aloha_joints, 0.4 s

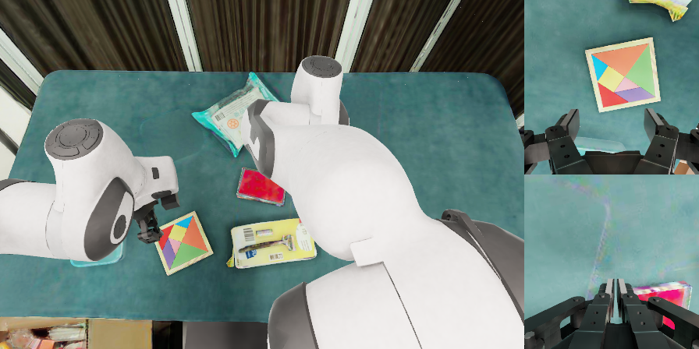R joints 40 38 -25 -105 27 133 53, 595 -54 55, -9 5 -99, -99 14 9, 5. L joints -6 -10 6 -155 1 145 23, 403 244 151, 0 -1 -100, -94 -34 0, 63. Camera 203 -8 849, 41 4 -91, 8 -100 -1
[-0.111, -0.170, 0.101, -2.701, 0.020, 2.531, 0.406, 0.75, 0.693, 0.671, -0.433, -1.826, 0.472, 2.320, 0.926, 0.06]

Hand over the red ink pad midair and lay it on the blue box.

[-0.111, -0.170, 0.101, -2.701, 0.020, 2.531, 0.406, 0.74, 0.720, 0.631, -0.426, -1.860, 0.475, 2.251, 0.991, 0.74]
